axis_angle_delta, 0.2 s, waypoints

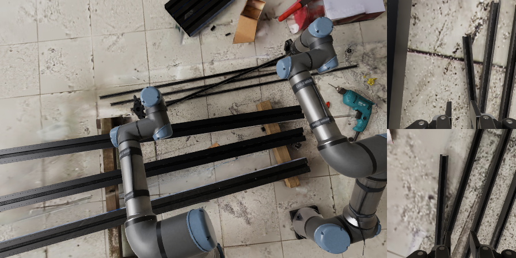R 826 -420 97, 2 -2 -100, -97 -25 -2, 27. L 714 261 95, 2 2 -100, 100 8 2, 27. Camera 487 147 1198, 9 -2 -100, -23 -97 0

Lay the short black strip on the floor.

right position: 1.4 -0.1 -1.6; rotation: 0.22 0.34 -0.91 1.1; gripper: 2.6
left position: 0.9 -0.4 -1.6; rotation: -0.23 0.24 0.94 2.7
